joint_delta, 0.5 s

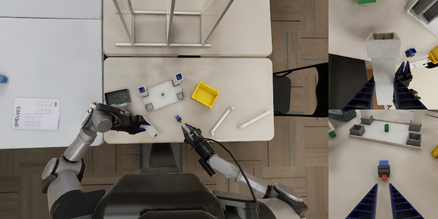R joints 11 -67 56 -122 68 21 8, 210 -163 41, 65 51 -56, 62 -79 -1, 26. L joints -13 44 -24 -112 84 79 6, 209 70 100, -19 -66 -73, 81 -53 26, 34. Camera 299 0 849, 2 -4 -100, 0 -100 4

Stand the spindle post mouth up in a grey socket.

R411476569421269541419532 L447528468485471523820466
